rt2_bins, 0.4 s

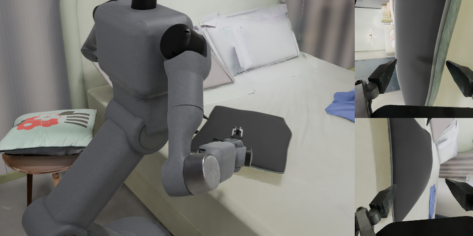R 327 -84 164, 66 63 -41, 30 28 91, 87. L 429 250 64, 54 -79 -29, -16 24 -96, 83. Camera -640 -1130 999, 49 74 -46, 83 -56 0

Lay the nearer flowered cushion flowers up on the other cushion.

0 128 128 128 128 128 128 1 131 124 144 123 125 128 134
